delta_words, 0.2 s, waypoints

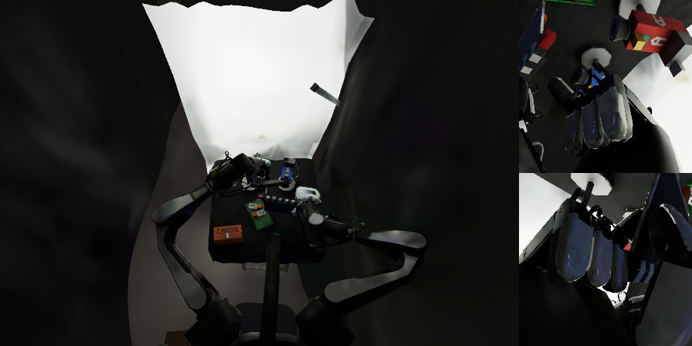R 136 1061 503, -64 76 10, -21 -6 -98, 3, tips 34 84 62, 34 56 67, 21 72 4, 37 72 -9, 51 70 -22. L 11 959 542, 54 67 -50, 25 44 86, 26, tips 27 -99 81, 26 -46 83, 14 -73 20, 29 -74 7, 44 -78 -6. Camera 1182, -1 84 54, 100 1 0

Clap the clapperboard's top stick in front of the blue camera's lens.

R right 0 tipaway 0 close 3t500501500i500500500m500500500 L right 6 up 5 near 1 tipnear 10 tipleft 2 open 6t500501500i500499500
